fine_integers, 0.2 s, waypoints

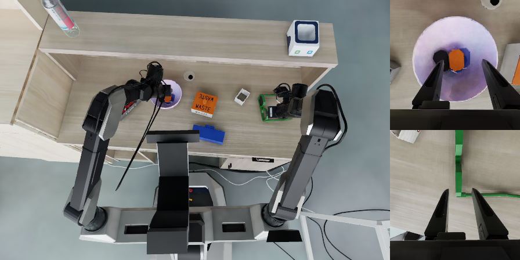R 396 -395 78, 33 19 -92, 8 -98 -17, 33. L 508 89 102, 46 -21 -86, -13 -98 18, 55. Camera 30 -49 1002, 30 0 -95, -2 -100 -1
39624,-39457,7790,-29083,-792,-5100,3263,50811,8852,10165,28464,-1160,7212,5503

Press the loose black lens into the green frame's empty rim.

40018,-39069,6283,-29102,-772,-5106,3231,50827,8846,10184,28459,-1159,7219,5508
